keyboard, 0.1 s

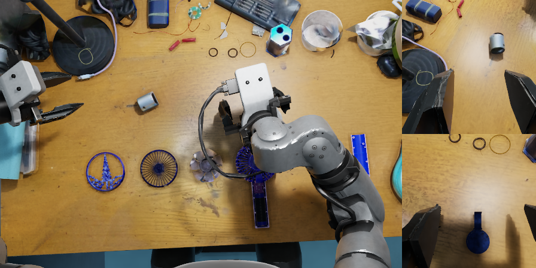R 45 658 146, -16 80 58, 97 1 25, 79. L -252 600 147, 71 62 35, 44 1 -90, 46. Camera 714, -6 99 12, 100 6 0

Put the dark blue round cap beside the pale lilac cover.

L> x1
